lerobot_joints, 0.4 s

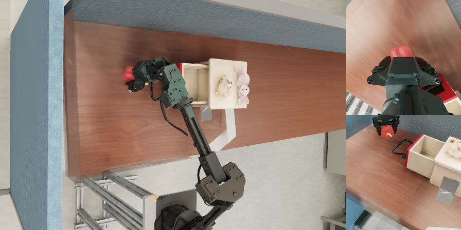R joints 19 40 -25 0 74 -33, 419 145 68, -1 -1 -100, 79 -62 0, 48. Camera 356 493 762, -5 -55 -83, 1 -83 55
{"j1.pos": 19.2, "j2.pos": 40.1, "j3.pos": -25.5, "j4.pos": 0.2, "j5.pos": 73.6, "j6.pos": -33.0, "grip.pos": 91}

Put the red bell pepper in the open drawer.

{"j1.pos": 19.2, "j2.pos": 39.1, "j3.pos": -24.5, "j4.pos": 0.1, "j5.pos": 72.6, "j6.pos": -32.9, "grip.pos": 12}
